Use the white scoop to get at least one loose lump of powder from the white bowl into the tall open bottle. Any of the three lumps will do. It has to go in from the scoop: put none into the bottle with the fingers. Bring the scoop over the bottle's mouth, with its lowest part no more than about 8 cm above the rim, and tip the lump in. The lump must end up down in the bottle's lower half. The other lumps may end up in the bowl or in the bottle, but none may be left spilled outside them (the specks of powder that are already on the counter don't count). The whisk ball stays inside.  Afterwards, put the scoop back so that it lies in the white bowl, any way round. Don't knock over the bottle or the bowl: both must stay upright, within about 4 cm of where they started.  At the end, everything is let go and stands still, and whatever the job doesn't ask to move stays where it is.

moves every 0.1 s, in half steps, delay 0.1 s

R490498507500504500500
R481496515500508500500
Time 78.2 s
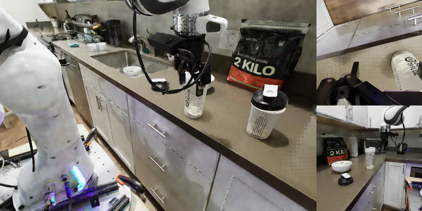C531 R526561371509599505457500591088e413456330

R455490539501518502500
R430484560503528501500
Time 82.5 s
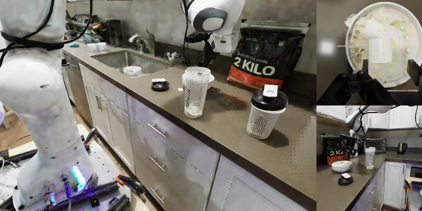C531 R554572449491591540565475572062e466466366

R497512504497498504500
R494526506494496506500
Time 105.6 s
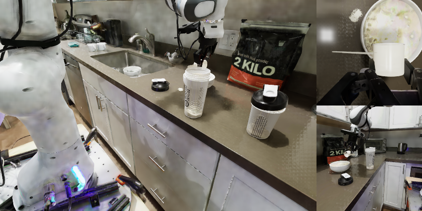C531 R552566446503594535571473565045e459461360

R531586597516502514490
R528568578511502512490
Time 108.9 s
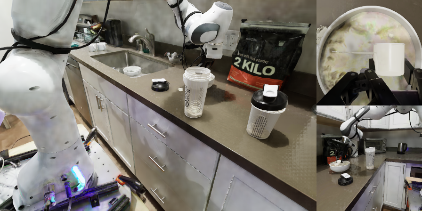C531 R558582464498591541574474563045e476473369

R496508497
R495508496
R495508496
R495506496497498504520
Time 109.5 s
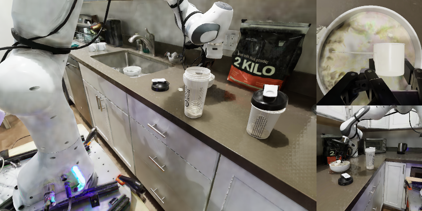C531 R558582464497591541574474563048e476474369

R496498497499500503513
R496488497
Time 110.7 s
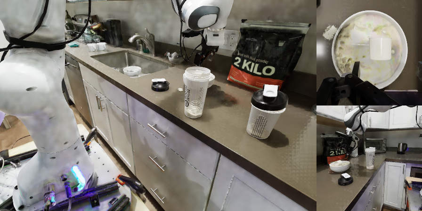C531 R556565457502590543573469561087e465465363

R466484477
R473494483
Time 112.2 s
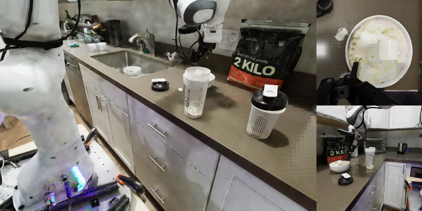C531 R551563454501590544572469562088e460462361

hold
hold
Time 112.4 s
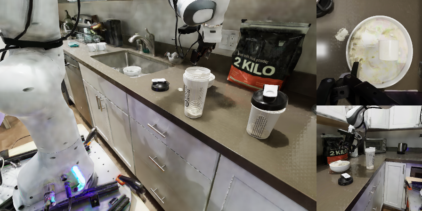C531 R551563454501590544572469562088e460462361

hold
hold
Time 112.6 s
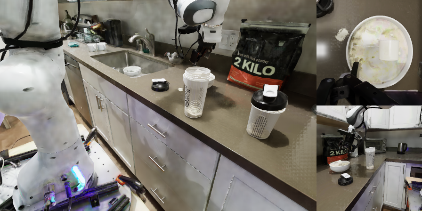C531 R551563454501590544572469562088e460462361

hold
hold
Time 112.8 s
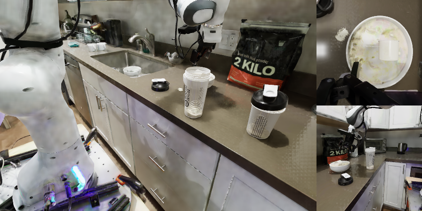C531 R551563454501590544572469562088e460462361

hold
hold
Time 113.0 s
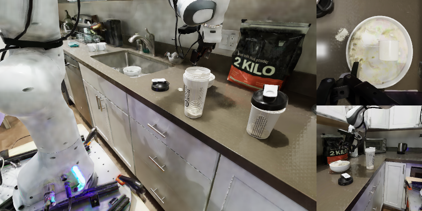C531 R551563454501590544572469562088e460462361

hold
hold
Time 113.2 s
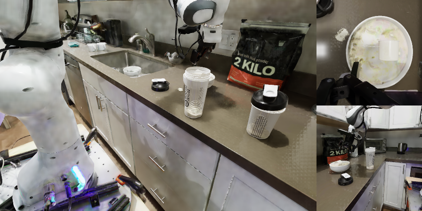C531 R551563454501590544572469562088e460462361

hold
hold
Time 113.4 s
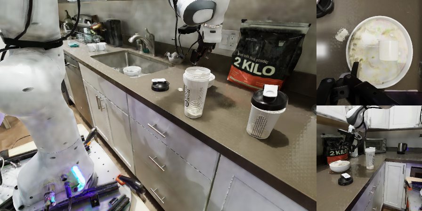C531 R551563454501590544572469562088e460462361

done
